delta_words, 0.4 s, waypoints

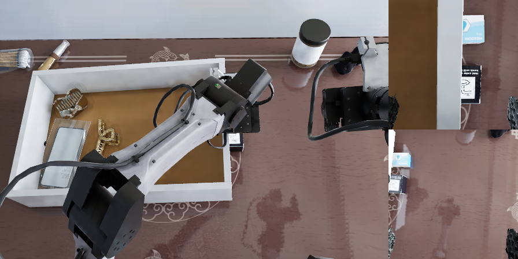R 258 541 291, -1 87 49, 100 -3 7, 94. L 55 737 364, 6 93 36, 100 -7 1, 94. Camera 860, -2 91 42, 100 2 0

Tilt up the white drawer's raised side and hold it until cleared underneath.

L left 2 down 10 near 4 tipnear 1 tipleft 1 close 4
